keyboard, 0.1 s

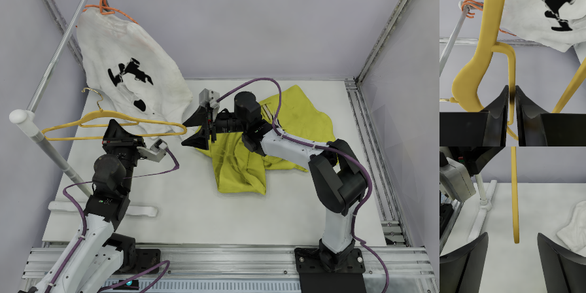R -105 720 474, -100 3 -5, -5 5 100, 61. L -293 670 469, -3 -2 100, 1 100 2, 6. Camera 969, -1 86 51, 100 1 0

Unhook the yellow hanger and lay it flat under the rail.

R> x1 L> x6
